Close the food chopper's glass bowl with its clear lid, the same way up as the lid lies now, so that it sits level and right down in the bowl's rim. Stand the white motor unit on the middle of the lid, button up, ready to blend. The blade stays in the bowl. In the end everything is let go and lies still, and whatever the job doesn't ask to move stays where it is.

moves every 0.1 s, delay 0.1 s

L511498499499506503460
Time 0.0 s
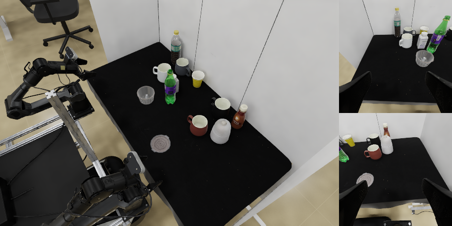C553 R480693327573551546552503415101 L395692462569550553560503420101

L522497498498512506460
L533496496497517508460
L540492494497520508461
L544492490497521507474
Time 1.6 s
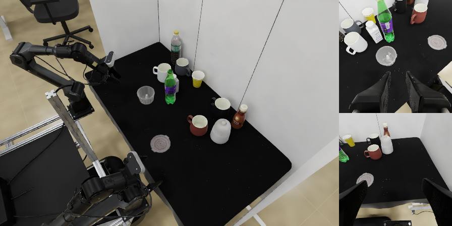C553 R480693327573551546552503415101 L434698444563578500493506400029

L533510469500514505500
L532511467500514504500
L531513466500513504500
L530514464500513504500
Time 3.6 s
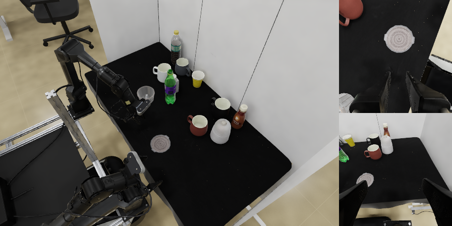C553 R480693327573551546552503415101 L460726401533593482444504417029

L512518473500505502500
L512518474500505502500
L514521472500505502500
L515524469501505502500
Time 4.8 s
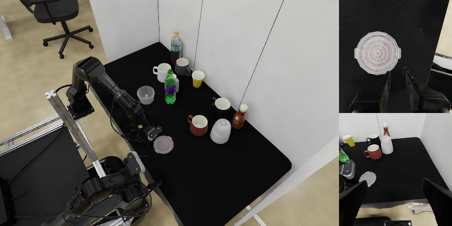C553 R480693327573551546552503415101 L470745382524595482435502424029

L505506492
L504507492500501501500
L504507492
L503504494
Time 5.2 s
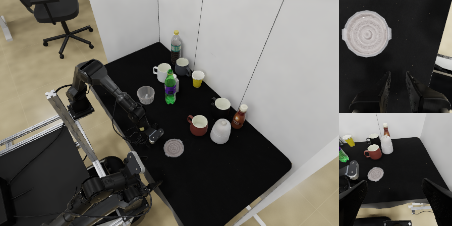C553 R480693327573551546552503415101 L471747381523596482434502425029

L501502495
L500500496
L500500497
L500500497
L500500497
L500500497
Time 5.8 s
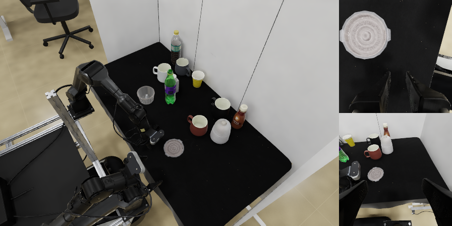C553 R480693327573551546552503415101 L471747380523596482434502425029

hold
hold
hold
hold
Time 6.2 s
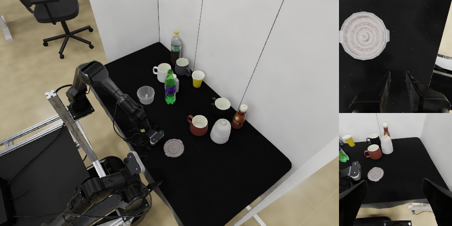C553 R480693327573551546552503415101 L471747380522596482434501425029

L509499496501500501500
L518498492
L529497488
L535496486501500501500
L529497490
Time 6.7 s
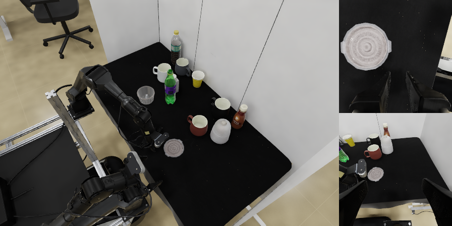C553 R480693327573551546552503415101 L478747375522596482434501425029

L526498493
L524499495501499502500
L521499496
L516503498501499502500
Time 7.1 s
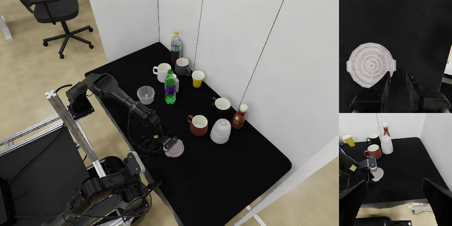C553 R480693327573551546552503415101 L487746371521596483433501426029

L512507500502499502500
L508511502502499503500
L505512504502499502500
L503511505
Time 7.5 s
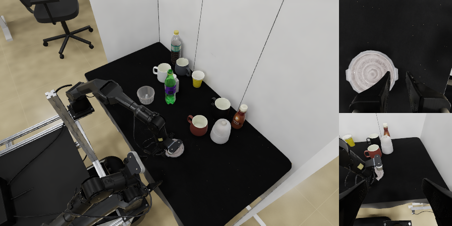C553 R480693327573551546552503415101 L490749369519597484433501426029

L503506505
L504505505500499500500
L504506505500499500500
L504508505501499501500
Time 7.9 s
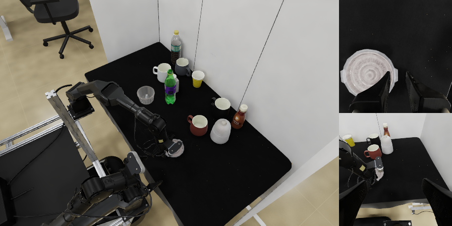C553 R480693327573551546552503415101 L489751369517597485433500426029

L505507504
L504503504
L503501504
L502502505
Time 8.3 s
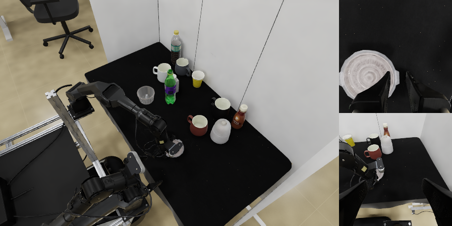C553 R480693327573551546552503415101 L490753369516598485433500426029

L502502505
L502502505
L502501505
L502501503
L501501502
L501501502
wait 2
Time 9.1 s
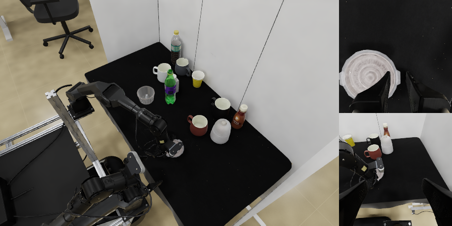C553 R480693327573551546552503415101 L490753370517598486433500425029

hold
L500501501500500500472
L500501500500500500472
L499501499500500500486
L499501500500500500486
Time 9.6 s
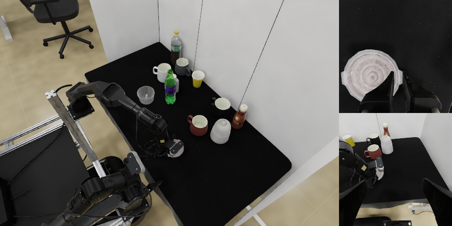C553 R480694327573551546552503415101 L491753370517598486434500425015

L499501500500500500486
L499490501499500499490
L498480502499500498490
L493465512498497498490
L489452521497495497490
L487441529496492496490
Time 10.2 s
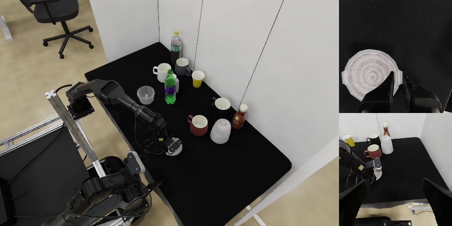C553 R480694327573551546552503415101 L488750373515598487434500425015

L486437534495490496490
L483442540495489496490
L479448543495489497490
L479460541495488497490
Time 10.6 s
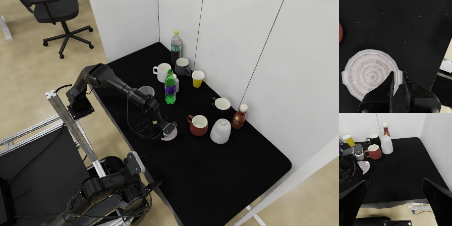C553 R480694327573551546552503415101 L481732388518597486443499418015

L480469537495486497490
L483476533494485497490
L483482532494485497490
L483485534494485497490
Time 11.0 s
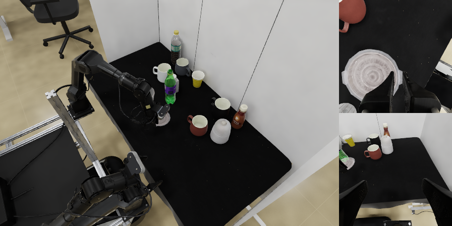C553 R480694327573551546552503415101 L474726401520597486455496411015

L482487535495485497490
L482489536495484497490
L482490535494483497490
L485491530494485497490
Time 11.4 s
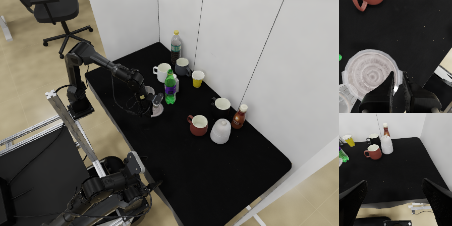C553 R480694327573551546552503415101 L468725412522597486469494405014

L486494531495487497490
L486495531496489497490
L486496529497491496490
L488497525497493496490
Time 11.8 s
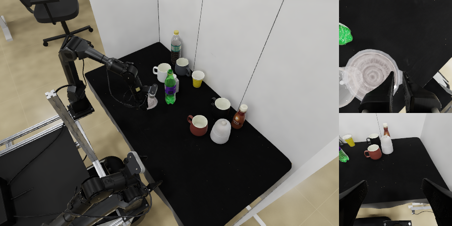C553 R480694327573551546552503415101 L462726424524596486485490402014

L491497520497495496490
L493497516498497496490
L495496512498498496490
L497495510499498496490
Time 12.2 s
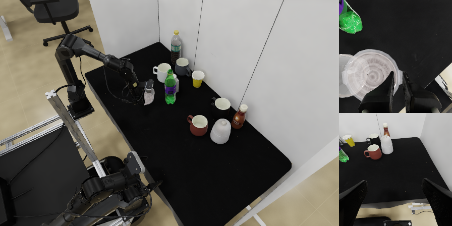C553 R480694327573551546552503415101 L458727431525596486490488401014

L499494508499498497490
L499494507499498497490
L499494506499499497490
L498495506499499497490
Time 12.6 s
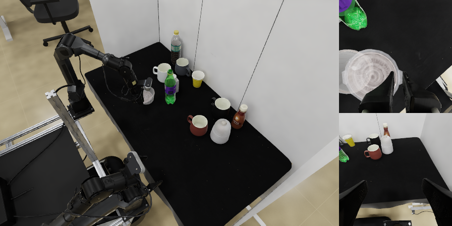C553 R480694327573551546552503415101 L456728434525596486492488401014

L499495505499499496490
L500494503499499496490
L502493501499499496490
L503492499499500497490
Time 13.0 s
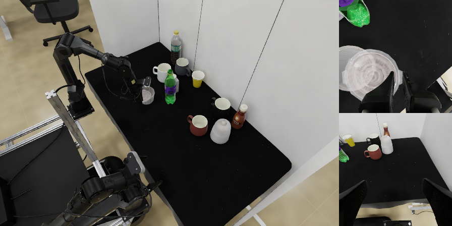C553 R480694327573551546552503415101 L455729436526596486493487401014

L503492499500500497490
L503492499500500497490
L503492499500500497490
L503494499
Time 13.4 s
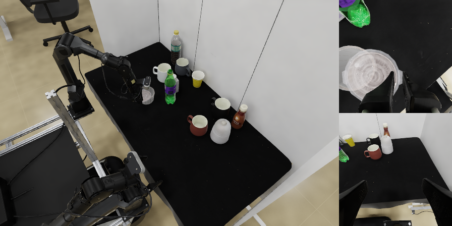C553 R480694327573551546552503415101 L456728436527595486493487401014

L503496499
L502497500
L502498500
L502498500
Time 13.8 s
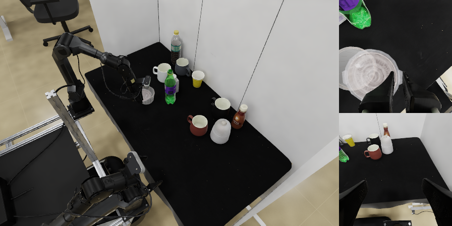C553 R480694327573551546552503415101 L456727436528595486493487401014

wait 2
L505501508500497499490
L509502516501494498490
L508502514501495499490
L508504515501494500490
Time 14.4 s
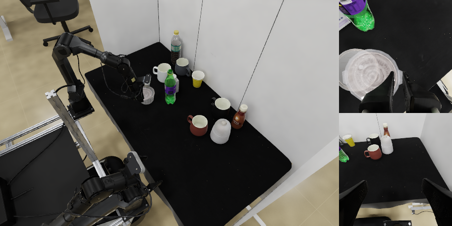C553 R480694327573551546552503415101 L458726438531594487496488401014

L507507515502494501490
L506508516502493501490
L505508515502494501490
L504507512501496501490
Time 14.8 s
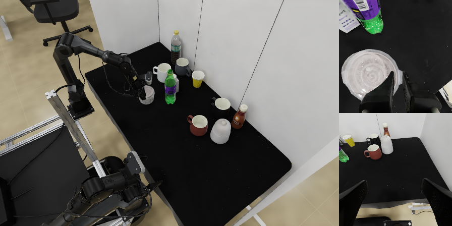C553 R480694327573551546552503415101 L460726442533594491502489401014

L503509509500497502490
L502511508500498503490
L501513507499498503490
L501513507499498503490
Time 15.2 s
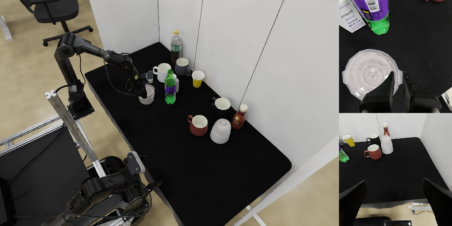C553 R480694327573551546552503415101 L461728445532594492505490401014

L501511505499499503490
L500508502
L500506501
L499506500
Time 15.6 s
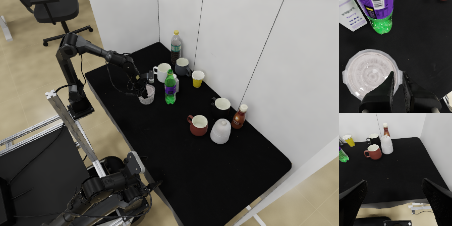C553 R480694327573551546552503415101 L462729446532595492506489401014

L498506500
L498506500
L498505500
L499503500
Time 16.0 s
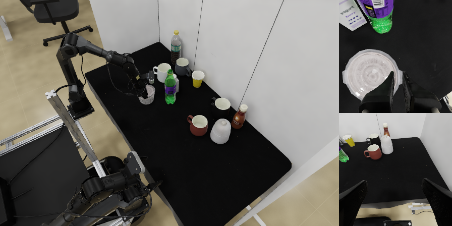C553 R480694327573551546552503415101 L462730446531595491506489401014

hold
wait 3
L498503501
L497506502501500502490
L496507503
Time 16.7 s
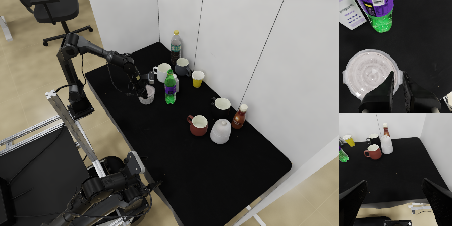C553 R480694327573551546552503415101 L462731446530595491506489401014

L496506504
L496505505
L496505505
L496506504501500502490
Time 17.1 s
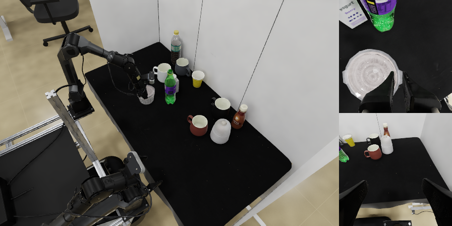C553 R480694327573551546552503415101 L461731447529595492507489401014

L496506503
L496507502502500503490
L496507502504500503490
L497507502505500503490
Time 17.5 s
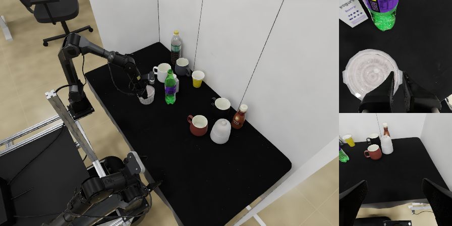C553 R480694327573551546552503415101 L461733448528596493507490401014

L497507501506500503490
L498507501507500503490
L498507501508500503490
L499507502508500503490
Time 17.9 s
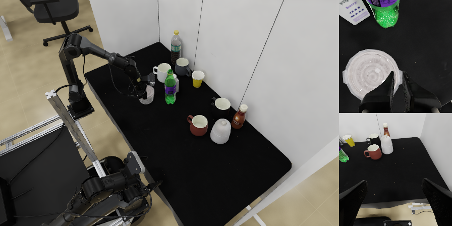C553 R480694327573551546552503415101 L460735449525597498507496400014

L499507502508500502490
L499505501506500502490
L499503501504500501490
L499502500
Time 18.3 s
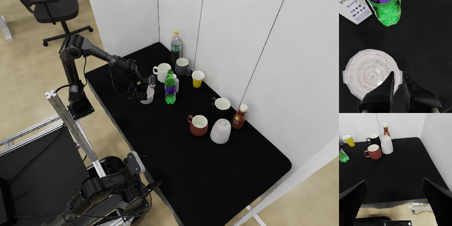C553 R480694327573551546552503415101 L460736449523597505507503400014

hold
hold
hold
hold
